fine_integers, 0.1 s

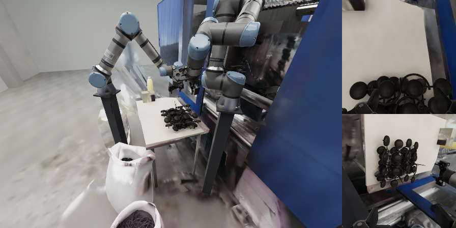R -164 -236 474, 64 14 -76, 60 52 61, 88. L 289 -50 238, 36 14 -92, 52 -85 8, 87. Camera -892 -316 745, 82 22 -53, 26 -97 0
-16414,-23560,47375,11788,22380,6109,8759,28852,-5042,23811,-29249,-8529,-6168,8703

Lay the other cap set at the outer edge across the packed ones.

-16418,-23549,47389,11780,22381,6110,8758,28845,-5017,23684,-29239,-8564,-6168,8724
